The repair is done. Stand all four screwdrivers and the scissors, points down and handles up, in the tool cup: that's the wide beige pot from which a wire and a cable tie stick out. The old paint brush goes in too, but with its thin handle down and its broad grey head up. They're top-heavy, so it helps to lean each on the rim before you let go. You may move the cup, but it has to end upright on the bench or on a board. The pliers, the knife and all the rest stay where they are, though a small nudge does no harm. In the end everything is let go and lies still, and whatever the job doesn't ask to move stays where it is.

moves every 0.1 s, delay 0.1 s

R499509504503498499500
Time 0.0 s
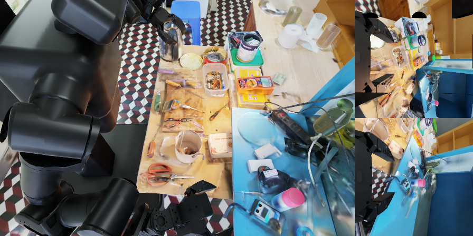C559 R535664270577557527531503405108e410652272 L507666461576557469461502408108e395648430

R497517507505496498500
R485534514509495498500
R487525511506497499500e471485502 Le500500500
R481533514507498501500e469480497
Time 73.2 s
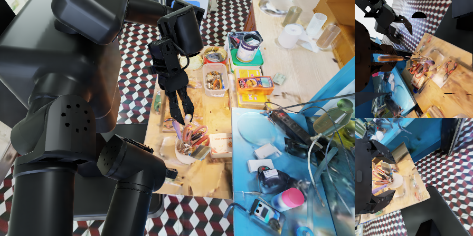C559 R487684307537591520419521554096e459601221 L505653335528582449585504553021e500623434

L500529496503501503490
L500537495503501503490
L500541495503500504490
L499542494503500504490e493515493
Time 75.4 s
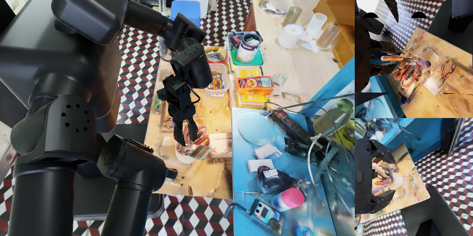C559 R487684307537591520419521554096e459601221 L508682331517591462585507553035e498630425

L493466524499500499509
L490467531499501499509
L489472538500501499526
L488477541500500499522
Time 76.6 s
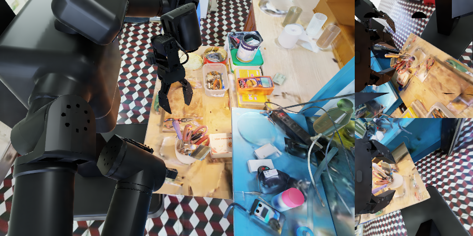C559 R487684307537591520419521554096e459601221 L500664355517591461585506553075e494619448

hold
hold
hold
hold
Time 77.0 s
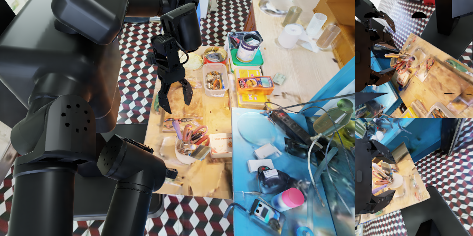C559 R487684307537591520419521554096e459601221 L500664355517591461585506553075e494619448

hold
hold
hold
hold
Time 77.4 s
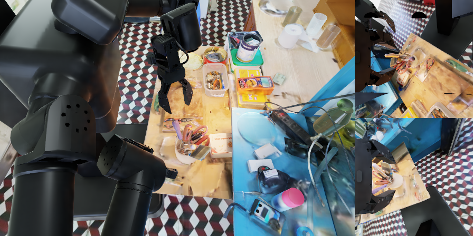C559 R487684307537591520419521554096e459601221 L500664355517591461585506553075e494619448

hold
hold
hold
hold
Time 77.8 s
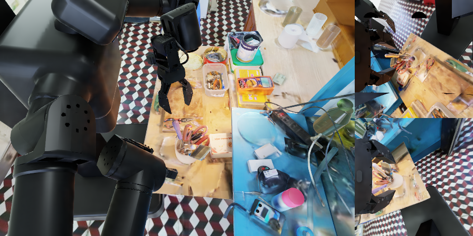C559 R487684307537591520419521554096e459601221 L500664355517591461585506553075e494619448

done
